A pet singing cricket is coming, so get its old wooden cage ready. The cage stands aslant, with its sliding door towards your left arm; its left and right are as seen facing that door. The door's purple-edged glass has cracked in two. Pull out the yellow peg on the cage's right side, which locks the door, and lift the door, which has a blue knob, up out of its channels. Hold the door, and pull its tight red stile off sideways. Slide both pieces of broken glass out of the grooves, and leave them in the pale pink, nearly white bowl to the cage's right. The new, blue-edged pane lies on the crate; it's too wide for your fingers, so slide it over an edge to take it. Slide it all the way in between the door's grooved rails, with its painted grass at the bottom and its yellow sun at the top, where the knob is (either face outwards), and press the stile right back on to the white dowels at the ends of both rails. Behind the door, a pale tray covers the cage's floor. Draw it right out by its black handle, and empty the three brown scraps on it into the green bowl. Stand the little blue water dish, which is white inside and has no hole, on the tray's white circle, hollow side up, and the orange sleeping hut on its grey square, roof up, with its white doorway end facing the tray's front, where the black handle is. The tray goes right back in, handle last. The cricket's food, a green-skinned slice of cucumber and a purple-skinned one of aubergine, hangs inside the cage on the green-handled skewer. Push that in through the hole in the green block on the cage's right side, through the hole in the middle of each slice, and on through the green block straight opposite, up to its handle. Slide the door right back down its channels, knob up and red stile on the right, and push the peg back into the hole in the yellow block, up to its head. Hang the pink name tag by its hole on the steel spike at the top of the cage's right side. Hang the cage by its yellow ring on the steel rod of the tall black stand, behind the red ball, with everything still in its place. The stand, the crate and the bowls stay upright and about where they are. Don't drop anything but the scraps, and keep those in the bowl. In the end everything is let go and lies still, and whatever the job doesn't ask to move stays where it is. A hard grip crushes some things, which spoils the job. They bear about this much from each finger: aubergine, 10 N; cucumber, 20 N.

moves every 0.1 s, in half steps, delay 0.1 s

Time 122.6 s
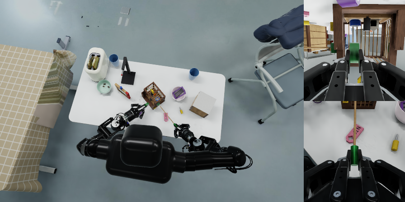C574 R541835297456570556578500562014e603742242 L488834334576526559439501579016e397798258

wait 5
R497500505 L515500511
R494500512498498500490 L528500522
R489500515 L539498528
R489500517 L540498530
R489502517 L542498529
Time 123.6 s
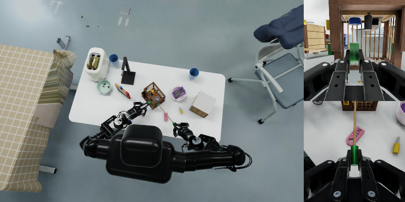C574 R539835299455571555578501563014e603743244 L495834339576526559439501579016e402800262

R489500517 L540498530
R491500516 L536498525
R491500516 L532498522
R494502512 L519500512
